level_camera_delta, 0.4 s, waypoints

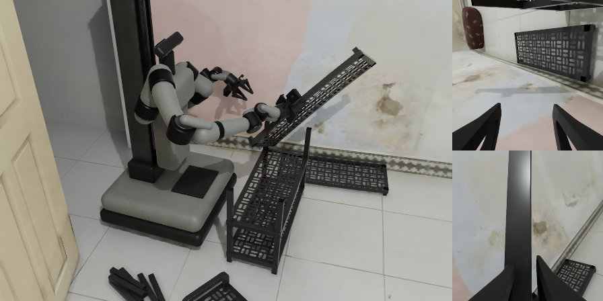R 295 818 1525, 83 -7 56, 51 50 -70, 17. L 107 1018 1964, 76 57 -31, -53 82 22, 49. Camera 1451, 0 56 83, 100 0 0

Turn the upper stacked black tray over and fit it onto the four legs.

R493505485456488473483 L500500499499500499501
